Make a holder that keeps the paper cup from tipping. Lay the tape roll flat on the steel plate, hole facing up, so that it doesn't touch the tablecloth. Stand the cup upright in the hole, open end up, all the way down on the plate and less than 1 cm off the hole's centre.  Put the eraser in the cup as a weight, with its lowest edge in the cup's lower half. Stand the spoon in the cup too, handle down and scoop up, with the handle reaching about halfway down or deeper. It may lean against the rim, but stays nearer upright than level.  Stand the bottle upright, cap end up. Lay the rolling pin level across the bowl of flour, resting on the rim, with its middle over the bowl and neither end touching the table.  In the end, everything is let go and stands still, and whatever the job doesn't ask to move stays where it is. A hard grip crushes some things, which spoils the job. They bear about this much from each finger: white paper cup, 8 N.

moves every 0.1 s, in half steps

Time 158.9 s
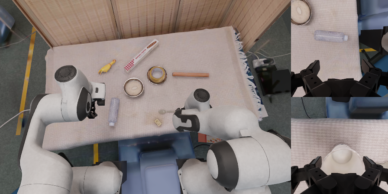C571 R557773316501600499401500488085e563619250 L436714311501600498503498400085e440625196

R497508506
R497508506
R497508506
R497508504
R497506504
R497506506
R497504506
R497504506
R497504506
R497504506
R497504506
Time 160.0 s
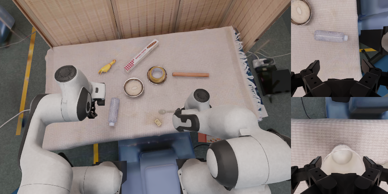C571 R557774316501600499401500489085e563620251 L436714311501600498503498400085e440625196

R497504506
R497502506
R497502506
R497500504
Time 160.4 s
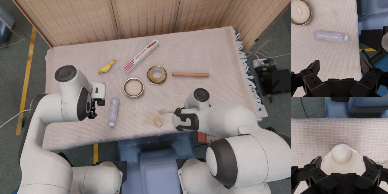C571 R557774316500600499401500490085e562620251 L436714311501600498503498400085e440625196

hold
hold
hold
hold
R498500500500498500483
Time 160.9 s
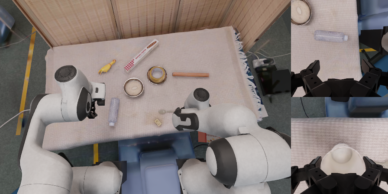C571 R557774317500600499401500490083e562620252 L436714311501600498503498400085e440625196

R498500500500498500483
R500500500500498500486
hold
hold
